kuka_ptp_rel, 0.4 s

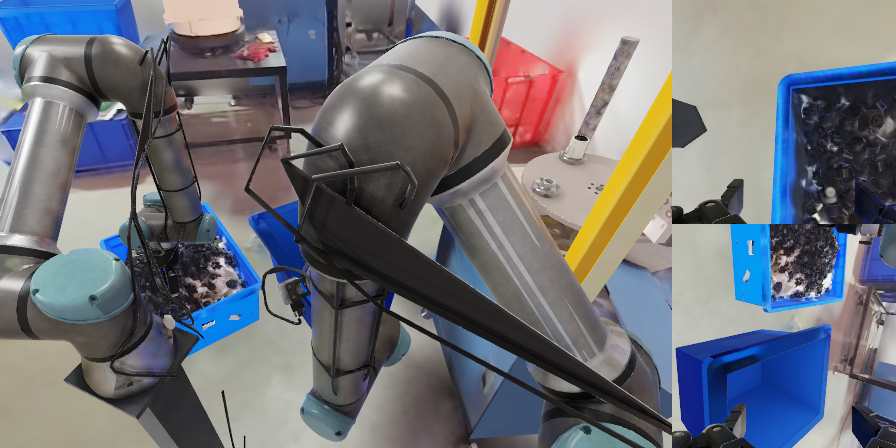R joints -7 -133 -135 38 57 112, 339 145 578, 61 47 -64, 38 54 75, 87. L joints 111 -31 122 -163 -88 55, 290 608 307, -31 -7 -95, 53 82 -23, 88. Camera -193 -134 1236, 69 29 -66, 38 -92 0

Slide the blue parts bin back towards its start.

R: GRIP(87.1)
L: PTP_REL {A1 -0.96, A2 1.48, A3 0.72, A4 -2.38, A5 0.67, A6 -0.92}
L: GRIP(87.2)
